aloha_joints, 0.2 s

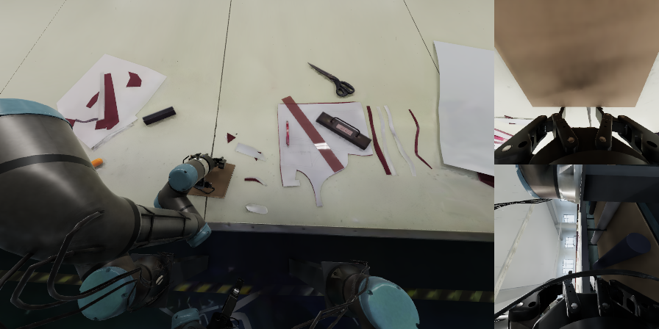R joints 192 -40 99 -59 -143 90, 4 22 13, 90 -43 0, 0 0 -100, 43. L joints 43 -63 145 -203 -69 -29, 485 162 10, 60 -12 -79, 20 98 0, 68. Camera 122 -10 794, 39 3 -92, 4 -100 -1
[0.742, -1.108, 2.523, -3.547, -1.203, -0.513, 0.77, 3.349, -0.699, 1.734, -1.035, -2.496, 1.571, 0.49]

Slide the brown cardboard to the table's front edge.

[0.681, -1.161, 2.603, -3.493, -1.100, -0.711, 0.77, 3.349, -0.699, 1.734, -1.035, -2.496, 1.571, 0.49]
